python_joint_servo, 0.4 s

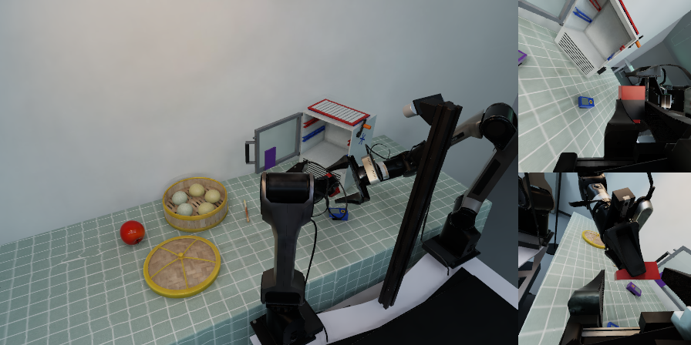R joints 29 85 -27 -54 -48 1, 229 -8 188, 33 90 -27, 86 -18 47, 97. L joints -31 82 -27 56 -46 -84, 234 12 189, 35 -89 -28, -50 -43 75, 34. Camera -441 580 841, 73 -37 -58, -45 -89 0
right.servo_j([0.514, 1.481, -0.466, -0.942, -0.833, 0.020])
right.gripper.move(0.097)
left.servo_j([-0.547, 1.423, -0.475, 0.976, -0.810, -1.468])
left.gripper.move(0.034)

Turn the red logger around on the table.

right.servo_j([0.525, 1.505, -0.474, -0.914, -0.822, 0.000])
right.gripper.move(0.098)
left.gripper.move(0.000)
